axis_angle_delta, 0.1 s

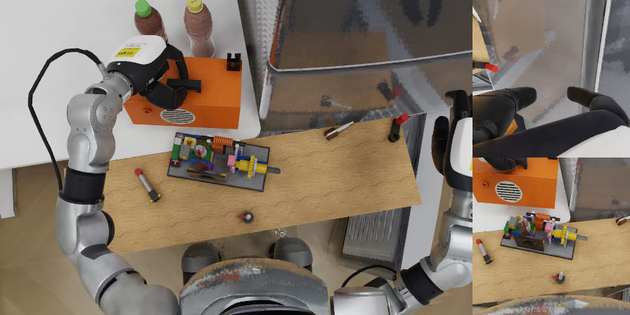R 318 -363 281, 80 -5 -60, 60 1 80, 38, tips -19 96 190, -19 147 198, -18 100 111, -38 101 108, -57 106 101. L 420 111 207, -7 -61 -79, 99 -11 0, 16, tips 10 105 187, 12 137 192, 12 102 112, 31 108 109, 49 113 101. Camera 117 22 891, 21 -1 -98, -5 -100 0

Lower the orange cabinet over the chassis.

right position: 0.0 0.0 0.0; rotation: 0.02 -0.17 0.99 0.1; gripper: 4.0; thumb: 0.0 0.0 0.0; index: 0.0 -0.1 0.0; middle: 0.0 0.0 0.0; ring: 0.0 0.0 0.0; little: 0.0 0.0 0.0
left position: -2.7 0.5 3.5; rotation: 0.17 0.82 0.54 9.0; gripper: 0.0; thumb: 0.0 0.0 0.0; index: 0.0 -0.1 0.0; middle: 0.0 0.0 0.0; ring: 0.0 0.0 0.0
